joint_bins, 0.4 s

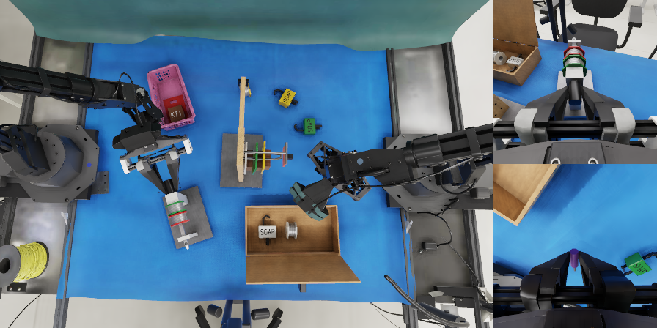R joints 8 -4 47 -5 53 -34, -12 -234 48, 11 -12 -99, 70 72 -1, 10. L joints 26 8 48 -73 72 145, -63 155 113, -88 -31 -36, -33 94 -1, 18. Camera -132 -15 771, 19 0 -98, 2 -100 1

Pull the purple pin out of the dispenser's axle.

128 128 130 126 129 129 12 128 128 128 128 128 128 56
